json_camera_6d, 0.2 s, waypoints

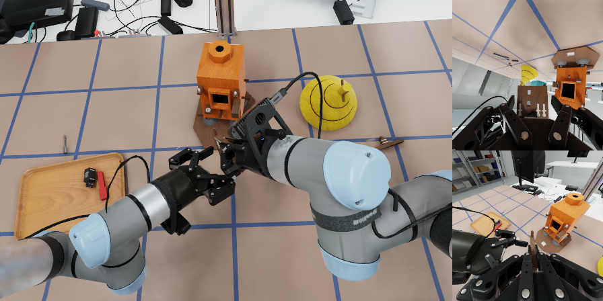R 3 -12 604, -51 -14 85, 69 -65 31, 11. L 0 19 634, 71 -42 56, -70 -49 52, 84. Camera 798, -5 -42 -91
{"right": {"position": [0.003, -0.012, 0.604], "rotation": [-0.507, -0.748, -0.427, 0.695, -0.649, 0.311], "gripper": 0.011}, "left": {"position": [0.000, 0.019, 0.634], "rotation": [-0.061, 0.760, 0.647, -0.700, -0.495, 0.515], "gripper": 0.084}}

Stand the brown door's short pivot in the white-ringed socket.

{"right": {"position": [0.003, -0.012, 0.604], "rotation": [-0.507, -0.749, -0.427, 0.695, -0.648, 0.310], "gripper": 0.000}, "left": {"position": [0.004, 0.017, 0.637], "rotation": [-0.061, 0.760, 0.647, -0.699, -0.495, 0.516], "gripper": 0.084}}
